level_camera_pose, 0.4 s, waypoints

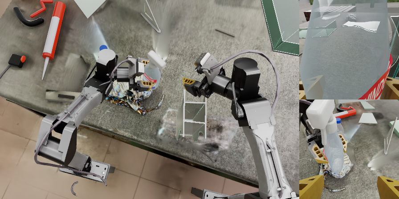R 136 693 305, -70 43 57, 61 -5 79, 60. L 10 818 350, 99 15 4, 4 3 -100, 59. Camera 1051, 0 96 30, 100 0 0
R534673326430543557561495579060 L502705337599515504504503400059

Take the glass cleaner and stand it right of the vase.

R534673326430543557561495579061 L515705340599516499498508400019
